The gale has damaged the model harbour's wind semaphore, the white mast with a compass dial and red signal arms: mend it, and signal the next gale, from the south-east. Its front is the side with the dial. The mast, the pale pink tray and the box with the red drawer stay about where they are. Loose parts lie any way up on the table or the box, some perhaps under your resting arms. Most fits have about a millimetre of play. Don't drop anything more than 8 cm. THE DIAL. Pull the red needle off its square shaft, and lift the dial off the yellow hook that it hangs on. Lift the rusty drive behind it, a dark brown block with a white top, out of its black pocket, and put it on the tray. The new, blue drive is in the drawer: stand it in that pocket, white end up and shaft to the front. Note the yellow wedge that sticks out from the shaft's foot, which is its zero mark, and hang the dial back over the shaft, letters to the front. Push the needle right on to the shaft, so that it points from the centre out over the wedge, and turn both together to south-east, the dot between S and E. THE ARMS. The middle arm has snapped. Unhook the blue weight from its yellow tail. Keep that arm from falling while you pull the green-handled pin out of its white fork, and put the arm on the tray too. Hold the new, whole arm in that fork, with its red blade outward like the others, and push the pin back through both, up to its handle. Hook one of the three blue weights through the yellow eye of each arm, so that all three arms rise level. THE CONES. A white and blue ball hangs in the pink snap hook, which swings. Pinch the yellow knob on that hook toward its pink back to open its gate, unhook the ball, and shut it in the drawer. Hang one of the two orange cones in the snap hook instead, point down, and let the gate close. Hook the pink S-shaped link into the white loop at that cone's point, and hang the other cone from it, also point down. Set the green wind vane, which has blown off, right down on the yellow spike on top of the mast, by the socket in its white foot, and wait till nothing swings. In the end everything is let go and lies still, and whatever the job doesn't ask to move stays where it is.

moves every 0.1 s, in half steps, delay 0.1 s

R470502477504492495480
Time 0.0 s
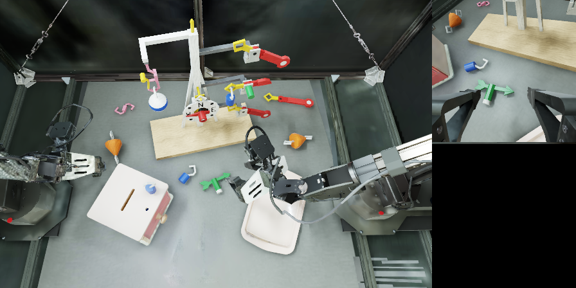C565 R516684316441568544426477436064 L415698322518592535402520499063

R439502458504482491480
R407498434508472489489
R393494419507468490500
R385494410509466492500
R382492408510466493500
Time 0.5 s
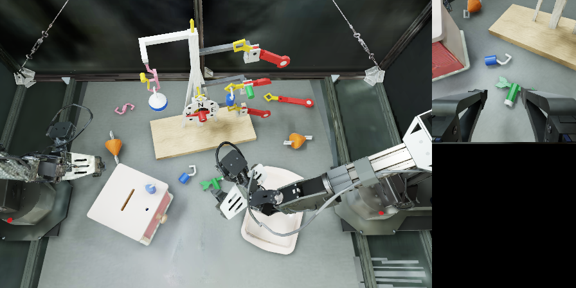C565 R499687304441571538438489423044 L415698322518592535402520499063

R386492408512466494500
R391490412511468496500
R405484423510472500500
R415478430508476503500
R445478453504484505500
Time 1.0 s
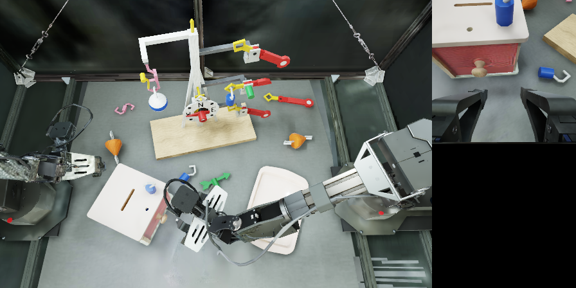C565 R479689288438572531457501410044 L415698322518592535402520499063

R469476474499492504500
R485476486499496504500
R488476489498498506500
R489478492498498506500
R490478490498498506500
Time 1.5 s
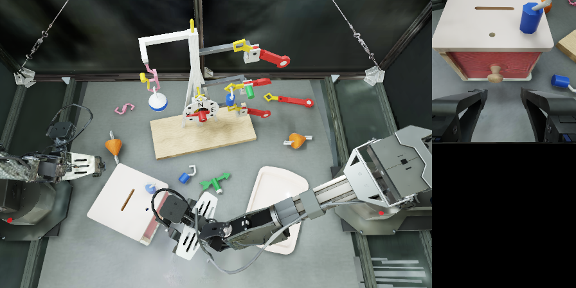C565 R476688286437572530459502409044 L415698322518592535402520499063

R490480493
R495484494
R496486495
R497488498
R498494499
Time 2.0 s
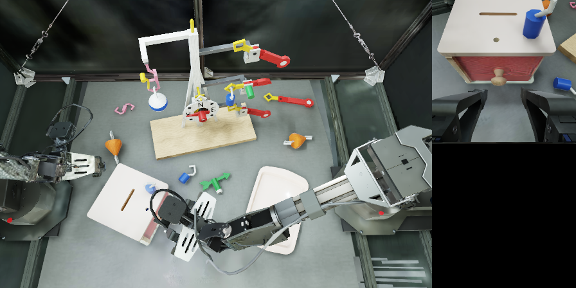C565 R475687285436571529459500409044 L415698322518592535402520499063

R498494499
hold
hold
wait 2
R486512505
R472524514
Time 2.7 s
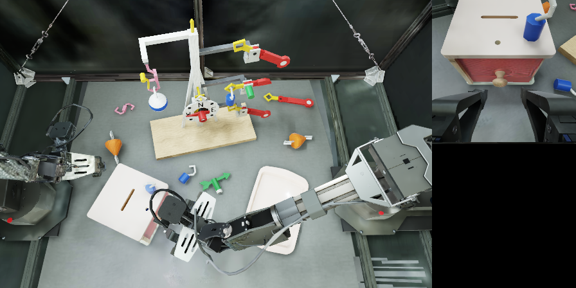C565 R474685285435570528460500408044 L415698322518592535402520499063

R469536517
R471542521
R481536518
R488532516
R494524511
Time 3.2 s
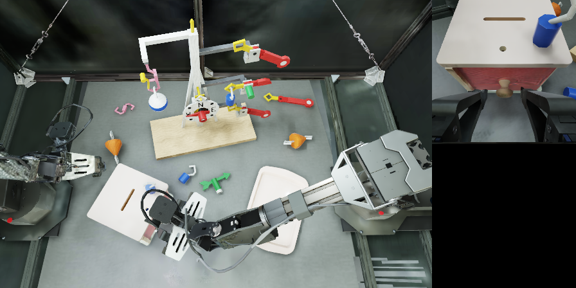C565 R469690286434570528461499408044 L415698322518592535402520499063

R499520512
R499518512
R500516513
R500516513
R500516513
R501514508501500498465
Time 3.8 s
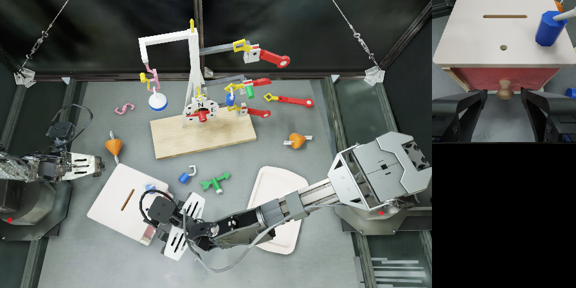C565 R468691286435570528460500408044 L415698322518592535402520499063

R501506506500500500465
R503506502501500498478
R503506502501500498485
R503504502501500498485
R503506502501500498484
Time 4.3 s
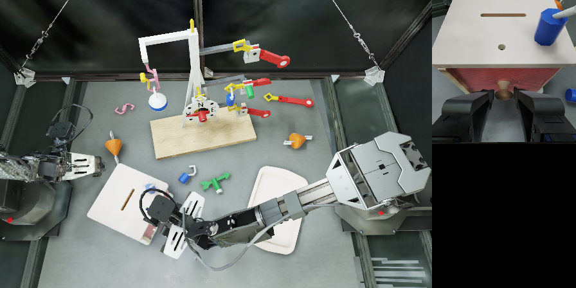C565 R468691287434570528460499408025 L415698322518592535402520499063

R504504501
R503506502
R502504501
R503506500
R503504502
R503504502
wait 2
R518496493
R534490488
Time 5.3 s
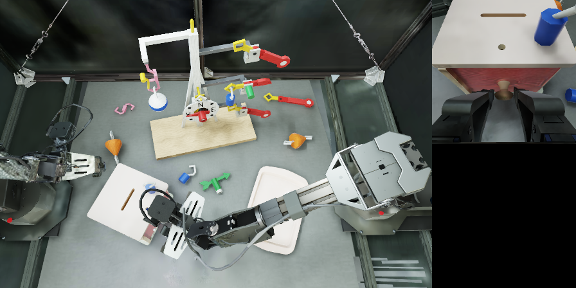C565 R468691286434570528460500408025 L415698322518592535402520499063

R557492478
R569492472
R550490480
R543490483
R545494484
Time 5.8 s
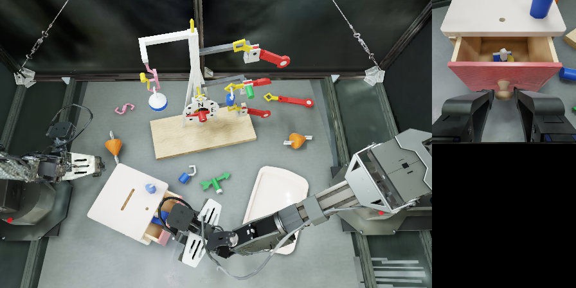C565 R480692282435571528461500408025 L415698322518592535402520499063

R546492482
R533492490
R526494489
R523496490
R523496490
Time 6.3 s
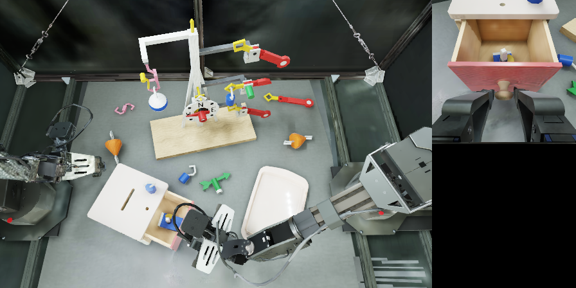C565 R487692279435571528461500408025 L415698322518592535402520499063

R522498491
R519498492
R518498493
R519500492
R516500492
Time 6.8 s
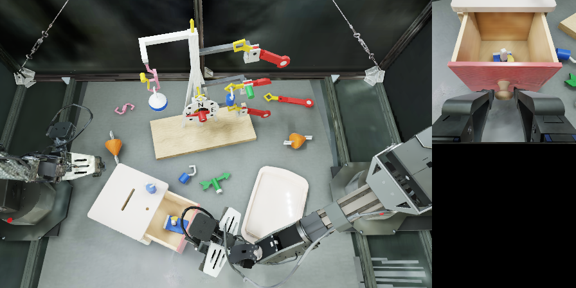C565 R490692277434570528461500408025 L415698322518592535402520499063

R512500494
R508498496
R507500498
R505500496
hold
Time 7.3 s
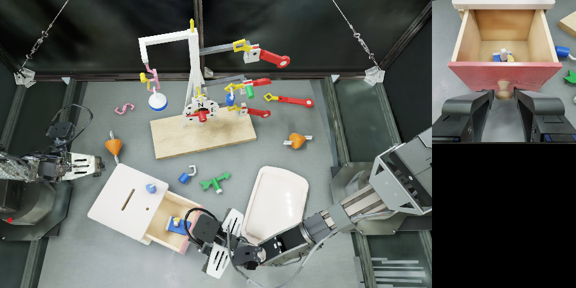C565 R491692277434570528461500408025 L415698322518592535402520499063

hold
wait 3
R500498500500500500514 L504462501500498500476
R500498500500500500511 L507424500500498500476
R499498502500500500508 L530416513506492499487
R497498498 L547428521508486499500
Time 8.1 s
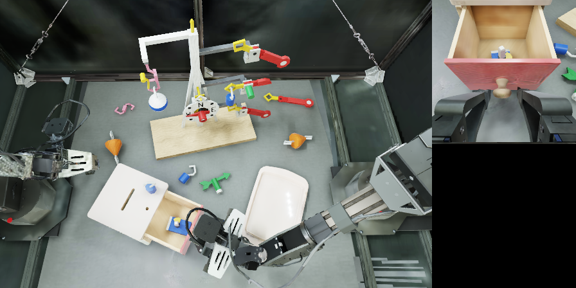C565 R492692277435571529460500409035 L416689323516592536402518497040

R509480492 L577438531515486504500
R520462487 L597438538521488509500
R533450480500496500500 L621440539534506518500
R541450473 L635442537542522527500
R558462464499492502500 L645446530551538539500
